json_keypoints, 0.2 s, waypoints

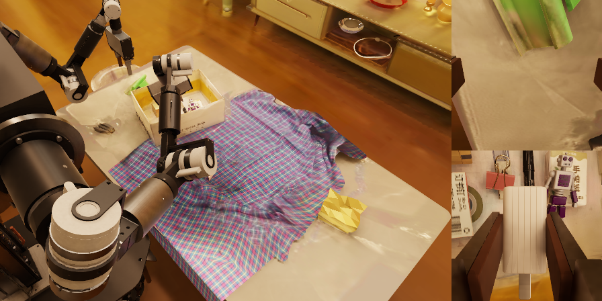R 534 139 133, 36 31 -88, 91 -30 27, 21. L 480 461 132, -4 -2 -100, 0 -100 2, 74. Camera 12 -788 1014, 42 52 -75, 77 -63 0
{"right": {"points": [490.6, 101.4, 238.3, 515.5, 145.4, 127.5, 552.7, 133.0, 138.5]}, "left": {"points": [484.3, 462.4, 251.5, 479.8, 413.5, 132.4, 480.1, 507.5, 130.9]}}

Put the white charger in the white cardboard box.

{"right": {"points": [492.8, 104.4, 184.8, 526.6, 144.7, 76.5, 545.0, 138.6, 81.8]}}
